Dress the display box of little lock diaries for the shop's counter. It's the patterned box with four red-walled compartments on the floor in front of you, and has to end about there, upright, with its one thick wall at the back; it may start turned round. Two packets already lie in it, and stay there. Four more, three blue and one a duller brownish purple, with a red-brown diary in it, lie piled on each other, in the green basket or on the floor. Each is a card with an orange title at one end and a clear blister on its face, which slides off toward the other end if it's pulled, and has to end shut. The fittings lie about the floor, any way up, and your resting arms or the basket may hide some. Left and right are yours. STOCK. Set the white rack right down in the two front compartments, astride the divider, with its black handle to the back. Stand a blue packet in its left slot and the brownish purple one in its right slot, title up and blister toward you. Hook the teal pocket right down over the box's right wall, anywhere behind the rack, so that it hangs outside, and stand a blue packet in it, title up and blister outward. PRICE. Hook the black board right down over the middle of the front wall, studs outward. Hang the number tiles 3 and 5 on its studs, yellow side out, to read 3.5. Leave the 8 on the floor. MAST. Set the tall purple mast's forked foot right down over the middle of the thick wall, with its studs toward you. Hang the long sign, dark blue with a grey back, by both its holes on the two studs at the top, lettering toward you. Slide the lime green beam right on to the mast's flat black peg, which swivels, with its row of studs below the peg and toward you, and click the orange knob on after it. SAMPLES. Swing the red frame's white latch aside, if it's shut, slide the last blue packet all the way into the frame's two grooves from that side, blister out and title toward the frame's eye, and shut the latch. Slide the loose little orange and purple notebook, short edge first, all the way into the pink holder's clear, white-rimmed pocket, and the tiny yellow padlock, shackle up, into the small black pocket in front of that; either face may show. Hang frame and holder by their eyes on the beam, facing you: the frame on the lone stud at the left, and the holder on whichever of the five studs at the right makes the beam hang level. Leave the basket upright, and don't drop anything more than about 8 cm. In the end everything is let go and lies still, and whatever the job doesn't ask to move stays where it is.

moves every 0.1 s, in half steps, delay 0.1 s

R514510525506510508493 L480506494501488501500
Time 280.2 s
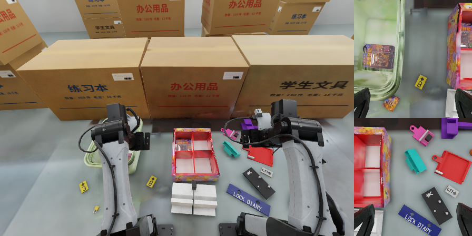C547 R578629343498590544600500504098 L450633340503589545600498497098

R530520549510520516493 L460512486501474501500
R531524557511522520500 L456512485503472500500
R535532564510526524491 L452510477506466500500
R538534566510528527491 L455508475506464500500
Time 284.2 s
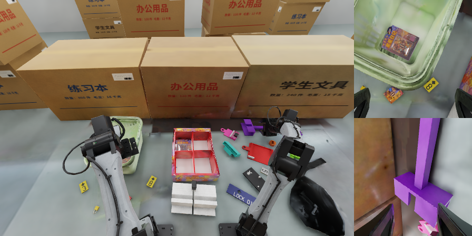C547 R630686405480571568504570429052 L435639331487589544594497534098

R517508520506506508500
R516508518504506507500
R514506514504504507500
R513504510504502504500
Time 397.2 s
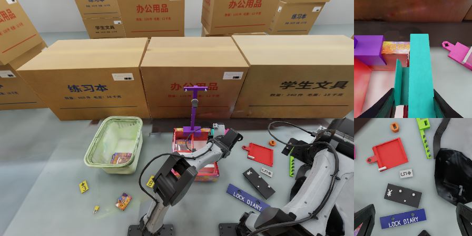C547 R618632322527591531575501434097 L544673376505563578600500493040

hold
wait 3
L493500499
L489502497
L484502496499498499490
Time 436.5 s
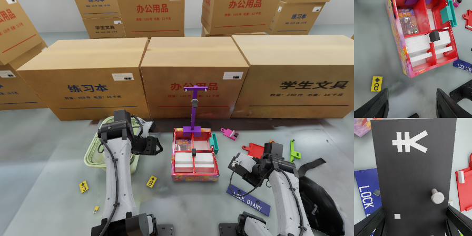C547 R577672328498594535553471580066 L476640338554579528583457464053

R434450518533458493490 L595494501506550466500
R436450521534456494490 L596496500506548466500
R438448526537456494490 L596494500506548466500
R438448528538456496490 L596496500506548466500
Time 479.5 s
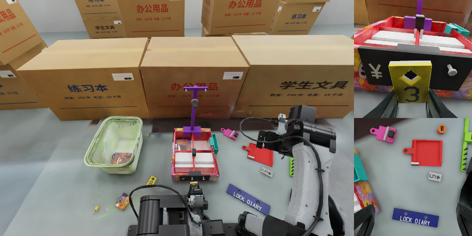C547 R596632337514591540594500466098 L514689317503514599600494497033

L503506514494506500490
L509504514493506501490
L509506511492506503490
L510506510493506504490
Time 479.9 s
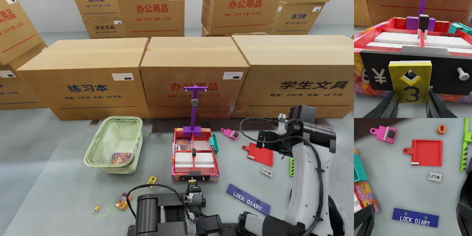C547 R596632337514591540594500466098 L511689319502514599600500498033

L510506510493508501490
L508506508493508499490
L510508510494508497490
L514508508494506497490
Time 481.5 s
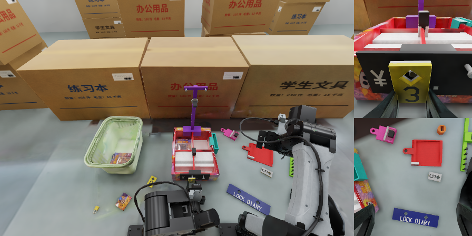C547 R596632337514591540594500466098 L511691322502514599600505497033

L507514501494504497490
L506510500494504497490
L504506499
L501504499
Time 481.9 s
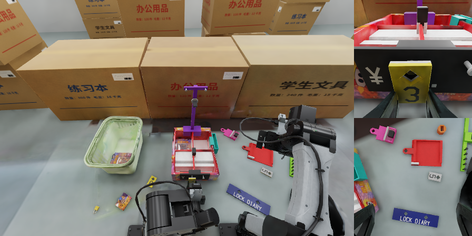C547 R596632337514591540594500466098 L512692323503516599600504496033

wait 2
L506504500
L510504501
L516504501
L520504503
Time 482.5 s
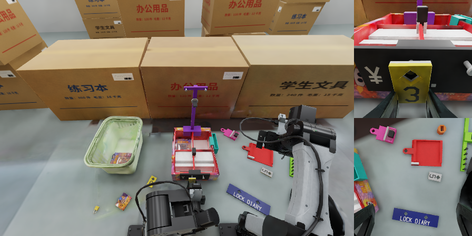C547 R596632337514591540594500466098 L512692323503516599600504496033

L520506503496502507490
L500500500500500500490
L500500500
hold
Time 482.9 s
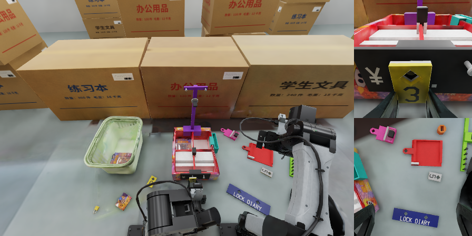C547 R596632337514591540594500466098 L512692323502516599600504497033

hold
hold
hold
L504504499500500503490
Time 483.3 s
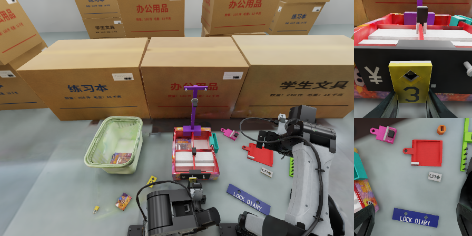C547 R596632337514591540594500466098 L512692323503516599600503497033

L508506500
L514508500
L520510500
L524512499
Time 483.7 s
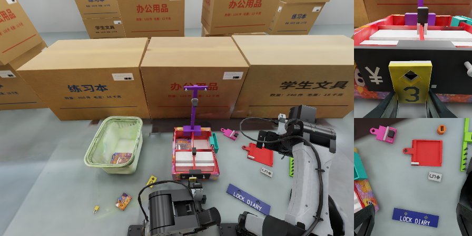C547 R596632337514591540594500466098 L512692323500514599600504499033

L530512499
L530512496494506500490
L527512496494508500490
L524512496493508499490
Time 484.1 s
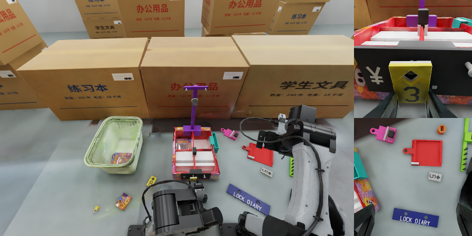C547 R596632337514591540594500466098 L513692324498513599600505501033

L521512496493508499490
L521512496493508499490
L521512496493508501490
L521512496493508501490
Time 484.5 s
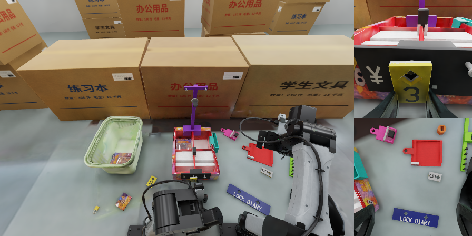C547 R596632337514591539594500466098 L513692324498513599600504501033

L523512494493508501490
L523512494493508499490
L521512496493508499490
L521512496493508499490
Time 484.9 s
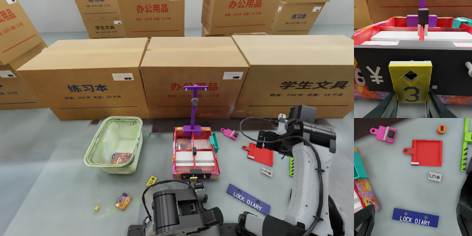C547 R596632337514591539594500466098 L513692324498513599600505502033

L521512496493508501490
L517510497493508501490
L510508499492508503490
L506506500490508501490
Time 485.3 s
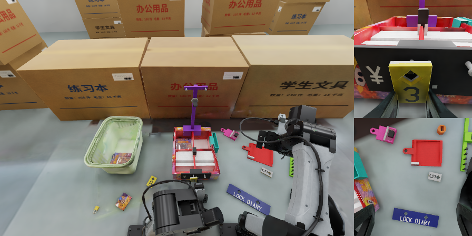C547 R596632337514591539594500466098 L513692324498513599600505502033

L504502499490508501490
L504500499490508501490
L500498500493506501490
L500498500494504500490
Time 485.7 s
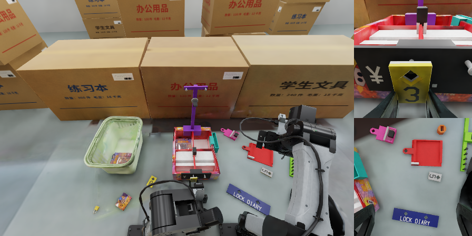C547 R596632337514591539594500466098 L513692324500515599600505499033

L500496500
L499496501
L500496503
L500496503
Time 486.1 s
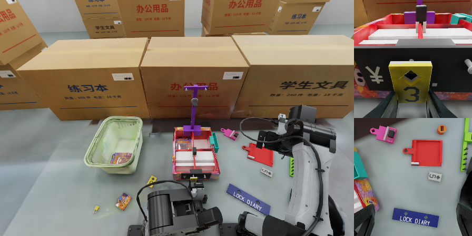C547 R596632337514591539594500466098 L513692323500517599600506498033

L500496503
hold
hold
hold
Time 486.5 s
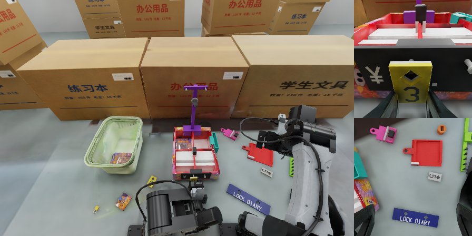C547 R596632337514591539594500466098 L513692324501518598600506498033

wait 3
L500498497499502501490
L500500492496504501490
L500496492496504501490
L503494492497504500490
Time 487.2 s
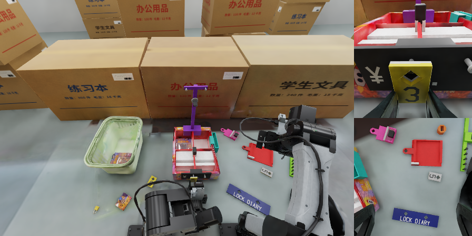C547 R596632337514591539594500466098 L513692324502519598600507497033

L501494493
L503492494501502496490
L501492496
L501492496
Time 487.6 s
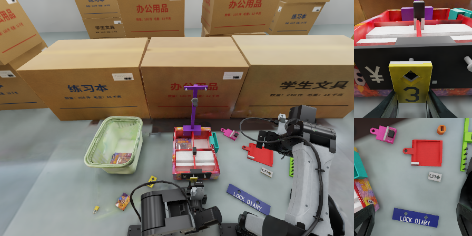C547 R596632337514591539594500466098 L513692323503521598600507495033

L501492496
L501492496
L501492496
L501490496
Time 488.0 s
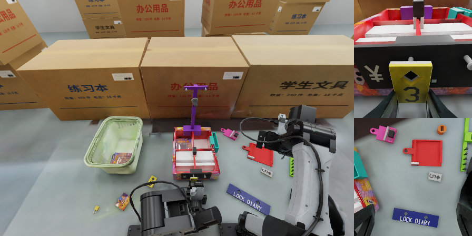C547 R596632337514591539594500466098 L514693323504522597600507494033

L499490499504498496490
L497490500504496499490
L496494501
L496494501
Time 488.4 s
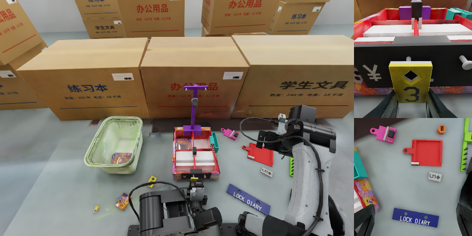C547 R596632337514591539594500466098 L514692323505522597600505494033

L499494501
L499494501
L501494501
L504496501
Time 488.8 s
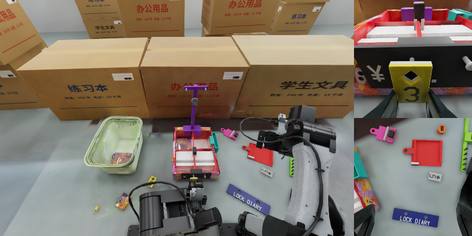C547 R596632337514591539594500466098 L513692323503521598600506495033

L504498501
hold
hold
hold
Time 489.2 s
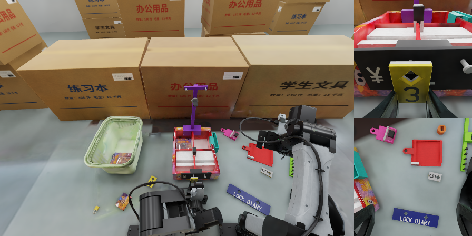C547 R596632337514591539594500466098 L514691323503520598600505496033

L500500503500500497490
L501498507500500494490
L501498510500500494490
L499500510
L496504510499500499490
L494508511
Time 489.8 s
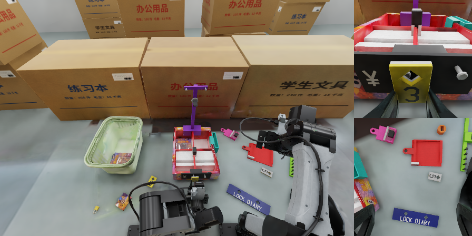C547 R596632337514591539594500466098 L515690324504518598600501496033

L496508513496502499490
L500500500500500500490
L500500500
hold
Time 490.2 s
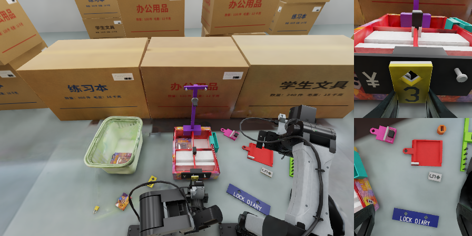C547 R596632337514591539594500466098 L515690324504518598600501496033

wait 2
L497502503
L497504503
L496506504499500501490
L496508501
L494510503497502503490
L493512501496502504490
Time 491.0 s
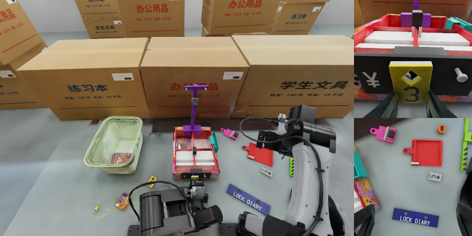C547 R596632337514591539594500466098 L515690324504518598600501496033

L492514503496502507490
L489516503496502507490
L489516503496502507490
L490516504496500507490
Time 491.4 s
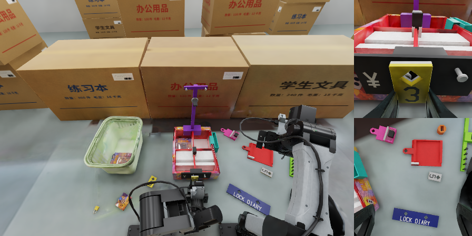C547 R596632337514591539594500466098 L514690324504518598600501496033

L492516503494500506490
L493514504494500506490
L493514504494502506490
L496512504
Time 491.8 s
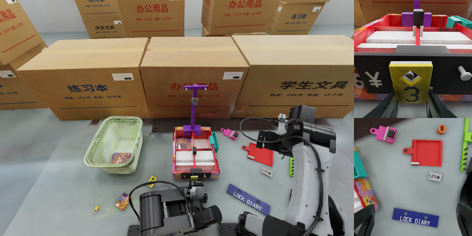C547 R596632337514591539594500466098 L514690324504518598600503496033

L496512504
L496510501
L497510500
L499506499
